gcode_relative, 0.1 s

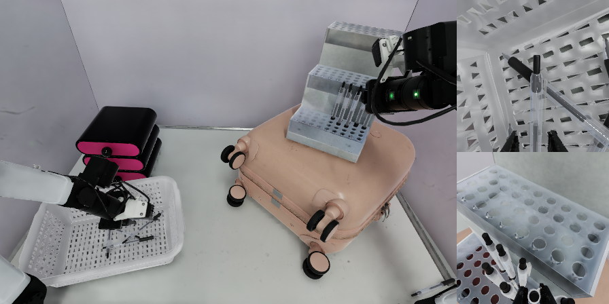R 371 -298 387, 84 7 -54, 11 -99 3, 9. L 281 283 28, 35 -32 -88, -93 1 -37, 23. Camera -176 8 685, 76 1 -65, 3 -100 2

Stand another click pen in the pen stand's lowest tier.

T1 G91 G1 X-0.2 Y0.4 Z0.6 A0.0 B0.0 C0.0 S0.2
T2 G91 G1 X0.0 Y0.4 Z-0.3 A0.0 B0.0 C0.0 S24.1
